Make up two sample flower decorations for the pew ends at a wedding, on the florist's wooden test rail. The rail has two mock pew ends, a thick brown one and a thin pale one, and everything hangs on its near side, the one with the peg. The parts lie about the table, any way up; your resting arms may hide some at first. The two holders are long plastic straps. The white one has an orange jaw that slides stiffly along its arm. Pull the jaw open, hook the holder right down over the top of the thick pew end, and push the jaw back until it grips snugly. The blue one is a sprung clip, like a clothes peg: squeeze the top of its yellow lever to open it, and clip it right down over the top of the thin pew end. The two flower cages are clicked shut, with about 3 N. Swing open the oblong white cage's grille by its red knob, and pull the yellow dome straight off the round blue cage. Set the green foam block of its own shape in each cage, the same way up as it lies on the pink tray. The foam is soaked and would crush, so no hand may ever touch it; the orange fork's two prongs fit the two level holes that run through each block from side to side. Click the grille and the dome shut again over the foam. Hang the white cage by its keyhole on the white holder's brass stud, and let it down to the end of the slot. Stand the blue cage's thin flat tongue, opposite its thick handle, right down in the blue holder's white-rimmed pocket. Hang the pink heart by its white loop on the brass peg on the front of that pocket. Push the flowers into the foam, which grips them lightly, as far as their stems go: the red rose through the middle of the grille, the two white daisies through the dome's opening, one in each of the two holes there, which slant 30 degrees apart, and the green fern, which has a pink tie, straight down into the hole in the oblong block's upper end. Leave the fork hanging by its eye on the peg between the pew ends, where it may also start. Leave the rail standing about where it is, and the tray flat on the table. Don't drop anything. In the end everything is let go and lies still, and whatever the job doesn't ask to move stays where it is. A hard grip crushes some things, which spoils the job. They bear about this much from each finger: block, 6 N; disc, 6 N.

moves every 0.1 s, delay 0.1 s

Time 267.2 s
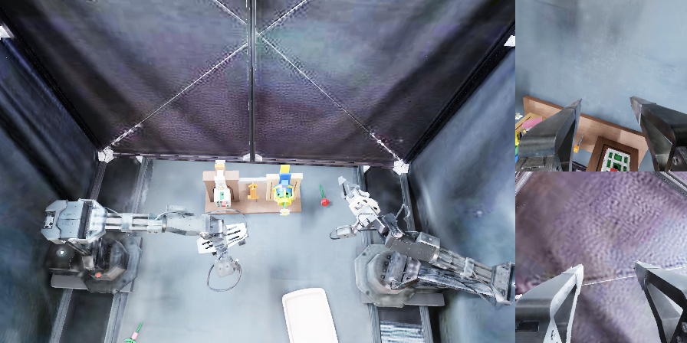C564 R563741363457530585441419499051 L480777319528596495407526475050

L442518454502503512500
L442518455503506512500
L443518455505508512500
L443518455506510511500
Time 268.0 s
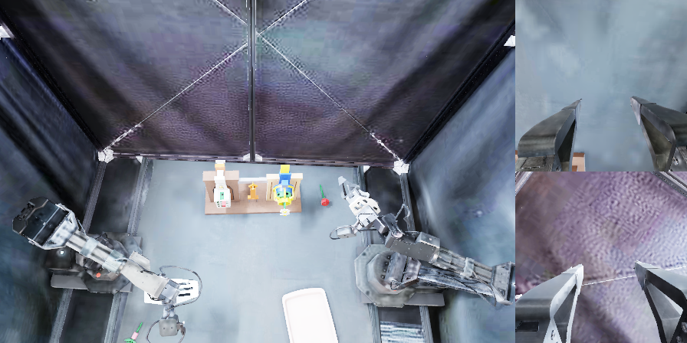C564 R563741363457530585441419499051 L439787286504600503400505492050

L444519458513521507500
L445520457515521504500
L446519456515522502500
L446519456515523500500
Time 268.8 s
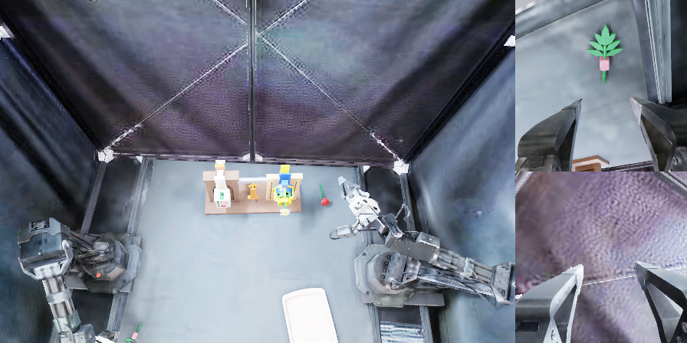C564 R563741363457530585441419499051 L401798257510596527408499538050

L500512501503502499500
L501507504503501500500
L501506505504501500500
L501506506504501500500
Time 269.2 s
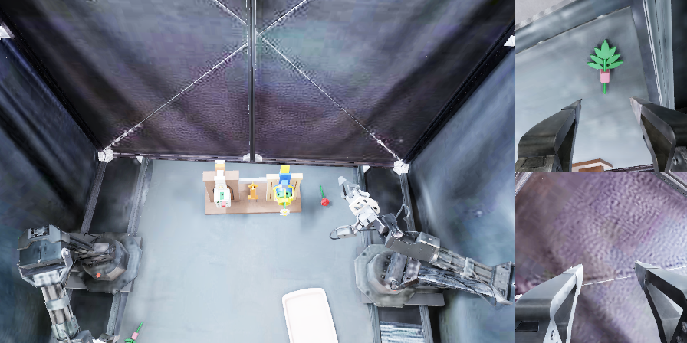C564 R563741363457530585441419499051 L400801255511596527408500540050

L501505506504501500500
L501504504
L500503503
L500502502
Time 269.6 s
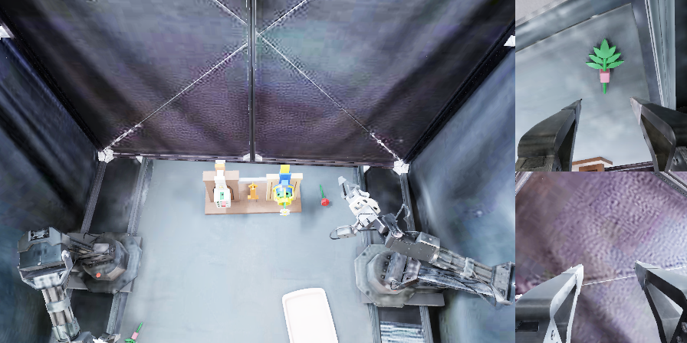C564 R563741363457530585441419499051 L400802256512595529408499540050

hold
hold
hold
L500511501500500500485
L500520501499499500485
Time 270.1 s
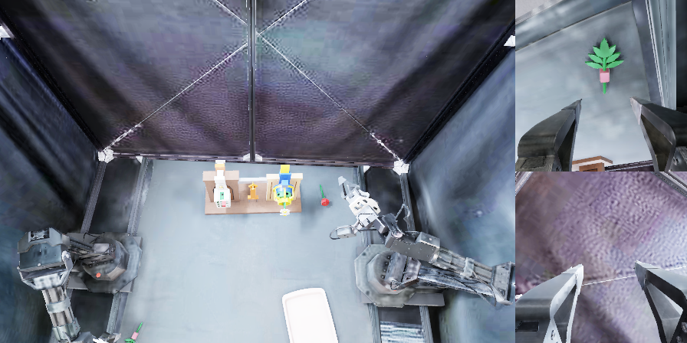C564 R563741363457530585441419499051 L401803256512595530409499540048

L500522501499500500492
L501519502
L503516504
L503513504
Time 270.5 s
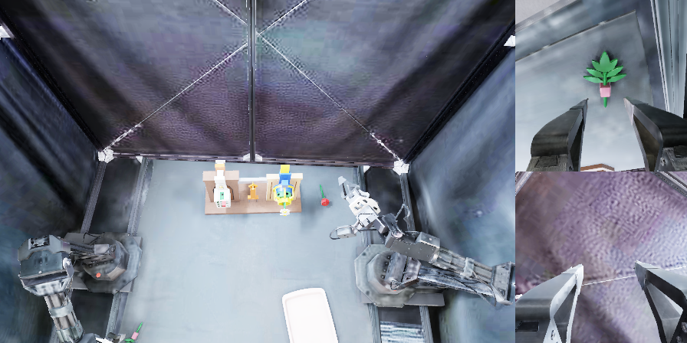C564 R563741363457530585441419499051 L400809257512595529409499541037

L503510504
L503509504
L503508504
L503509504
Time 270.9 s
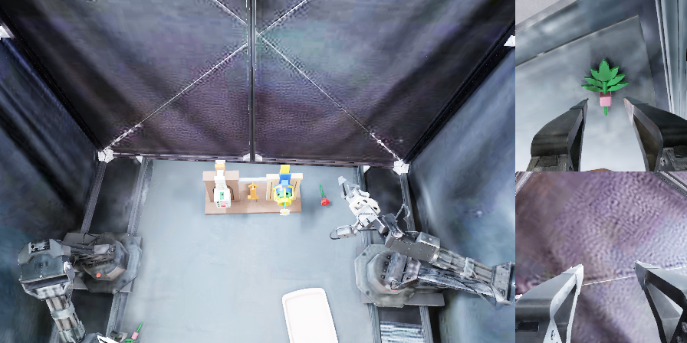C564 R563741363457530585441419499051 L401813258512595529409499542037

L503509504
L503506504
L502503503
L502501502
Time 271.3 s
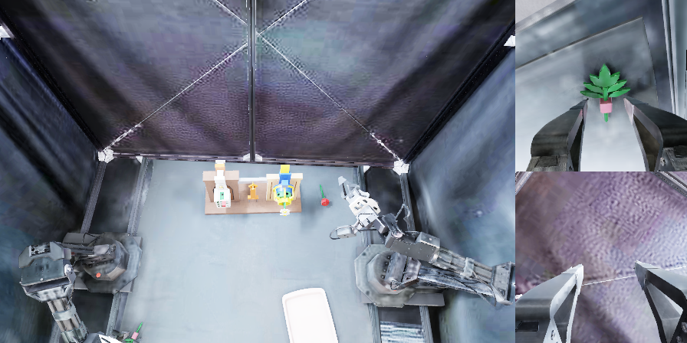C564 R563741363457530585441419499051 L401816258512595529409499542037

L502500501
L502500502
L502500501
L502500501
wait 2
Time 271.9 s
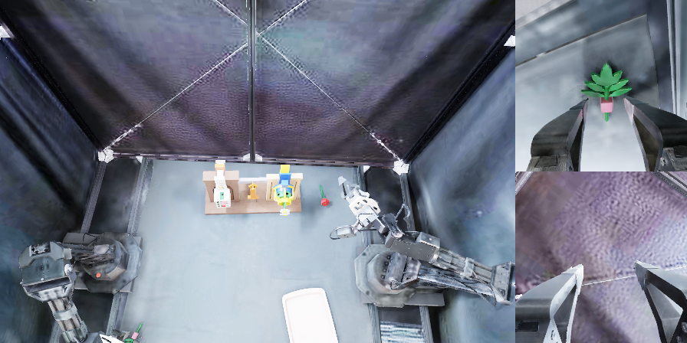C564 R563741363457530585441419499051 L401816259512595529409499541037

hold
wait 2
L500500500500499500464
L500500500500499500464
L500500500500500500478
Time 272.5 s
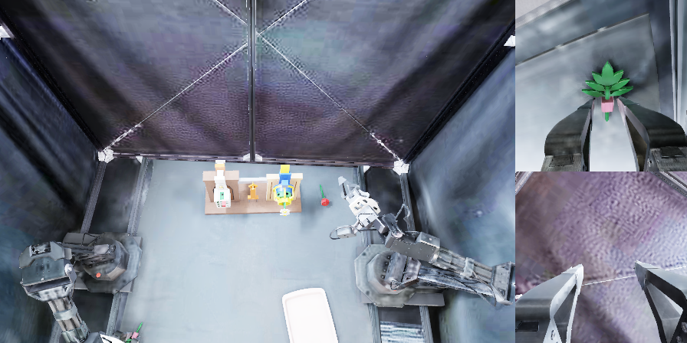C564 R563741363457530585441419499051 L401816259512595529409499540017

L499500501501500500489
L500500500501500500489
L499501501501500500489
L503476501499498498490
L506451502498495496490
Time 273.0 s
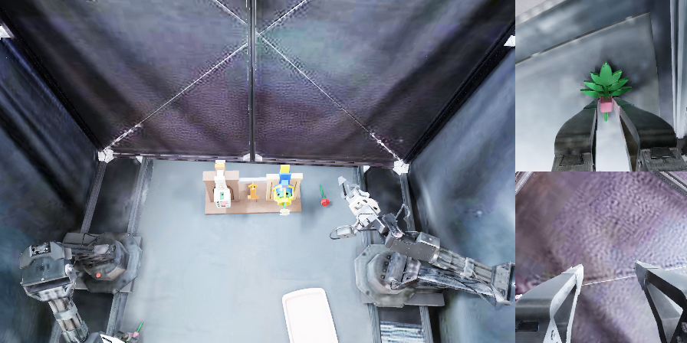C564 R563741363457530585441419499051 L401816259512595530408499540012

L514448516497486491490
L521459529498478486490
L527472543499471481490
L529478550500468479490
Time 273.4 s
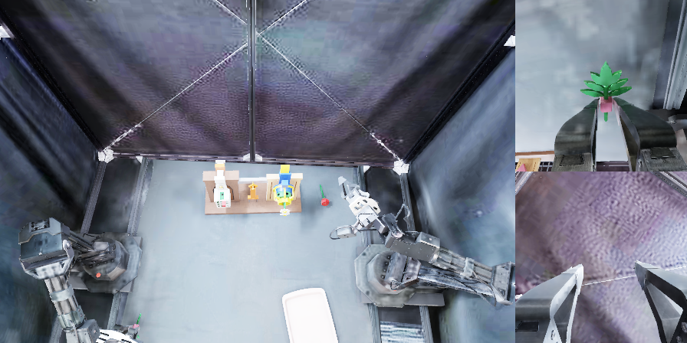C564 R563741363457530585441419499051 L407801266517593531403511521012

L530480551499466477490
L531479552498464476490
L530479552498463475490
L530479552498462474490
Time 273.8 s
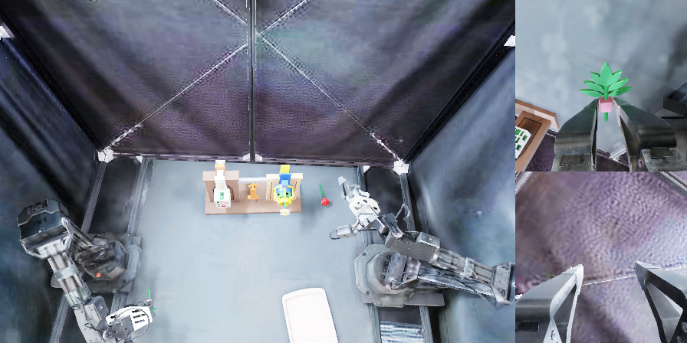C564 R563741363457530585441419499051 L418794284527588539410538477012

L530479552499462473490
L530479553499461473490
L531479552500460472490
L532479551501459472490
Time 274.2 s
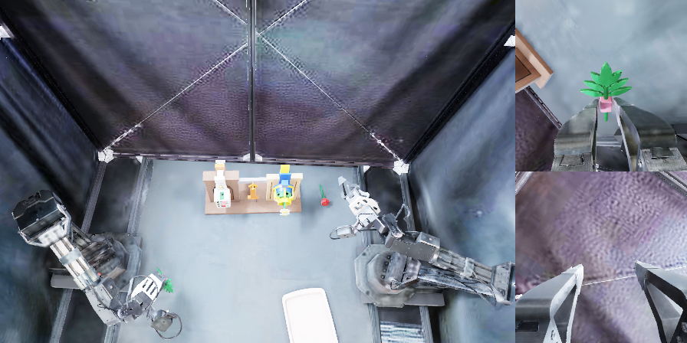C564 R563741363457530585441419499051 L427788300532581549443558442012

L532478552503460472490
L533477551504461471490
L532477551506462470490
L532477551507463470490
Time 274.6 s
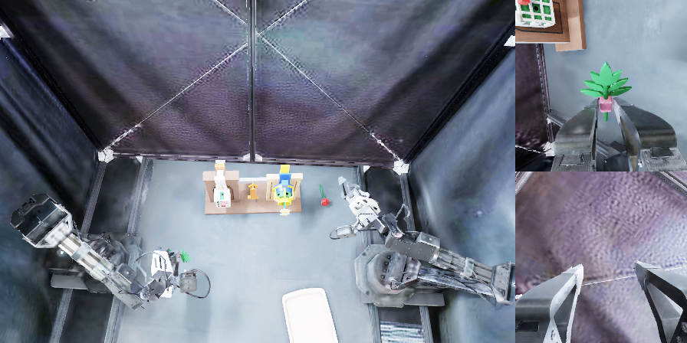C564 R563741363457530585441419499051 L439781320528568568509568427012

L533476551509465469490
L533476551510467469490
L532476552511469468490
L532476552512471468490
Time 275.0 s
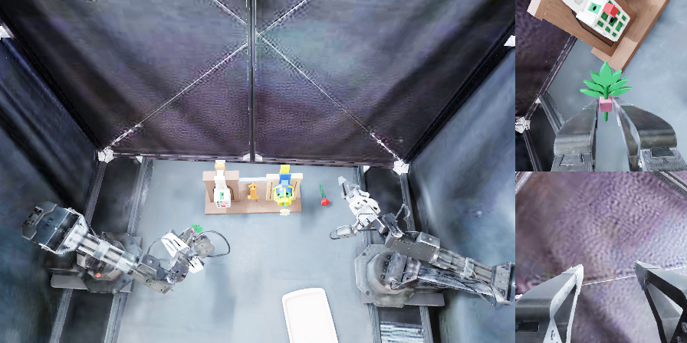C564 R563741363457530585441419499051 L450774338517554583563559449012

L532475552513473467490
L532474553514474467490
L532474553516477466490
L531473553517478465490
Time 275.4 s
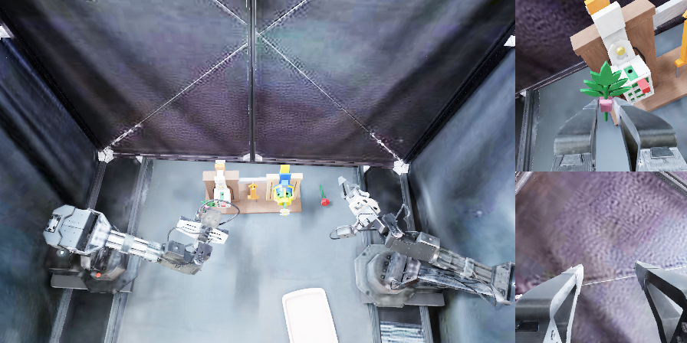C564 R563741363457530585441419499051 L460767356505538592594530483012

L522489539513485475490
L514502525510491484490
L509504511506497493490
L507498504503500497490
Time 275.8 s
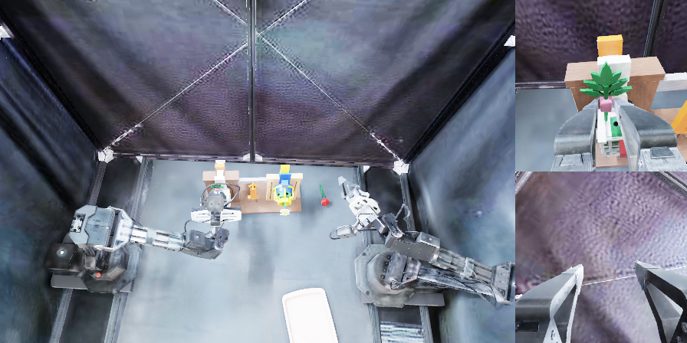C564 R563741363457530585441419499051 L467767368496526597600503503012

L505493501
L504492501
L504492501
L504493501
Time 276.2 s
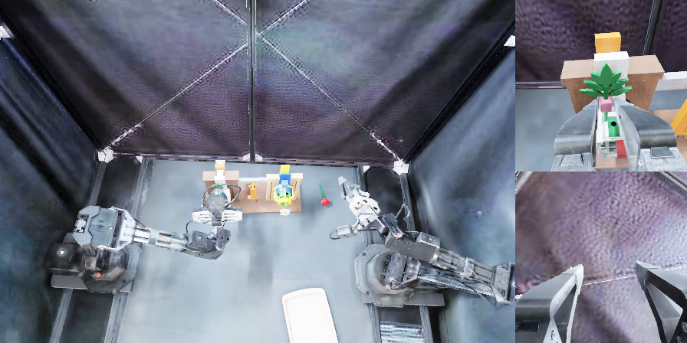C564 R563741363457530585441419499051 L467767368496525597600502503012

L503494501
L501496500
L500497500
L500497500
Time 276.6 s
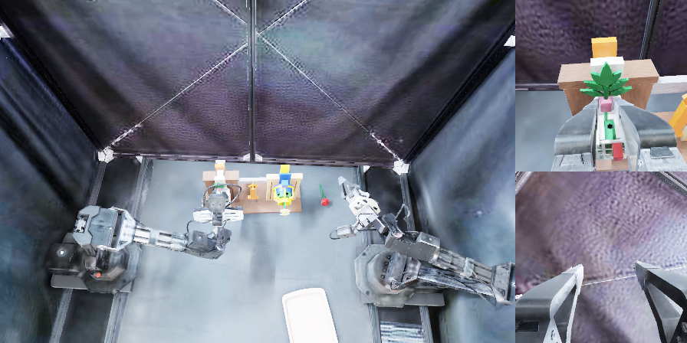C564 R563741363457530585441419499051 L468766368497524597600501503012

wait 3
L501501499
L503503498501500499490
L504506497
L504509498502501499490
L503509499
L502508497
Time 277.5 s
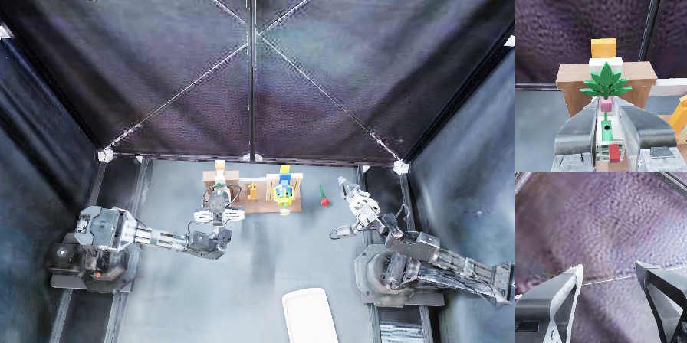C564 R563741363457530585441419499051 L469766369497523597600498503012

L501507497
L500507498
L501507497
L500507497
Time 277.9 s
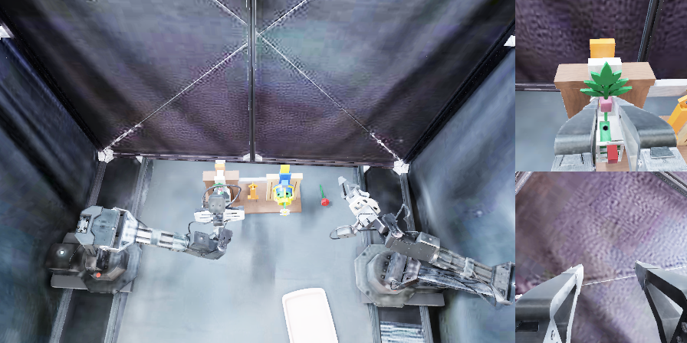C564 R563741363457530585441419499051 L469766369498522597600497503012

L500505497
L500503498
L500502499
hold
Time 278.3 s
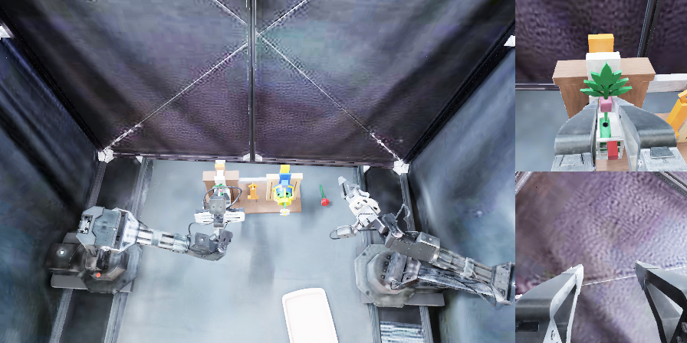C564 R563741363457530585441419499051 L469768368498522598600499502012

hold
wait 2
L500503500500499501490
L500504500500499502490
L500505500
